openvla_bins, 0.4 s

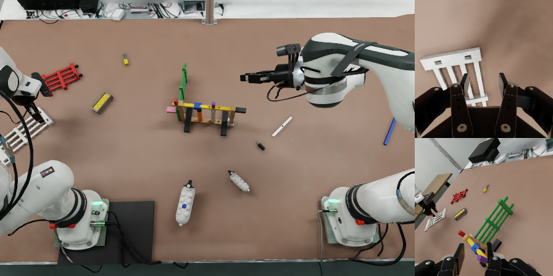R 135 -212 862, -80 -11 59, 59 -32 74, 34. L -729 -91 1067, -9 55 83, 63 68 -37, 48. Camera 1055, 0 -34 -94

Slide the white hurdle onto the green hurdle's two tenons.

124 107 113 85 110 187 99 79 136 138 129 106 123 137
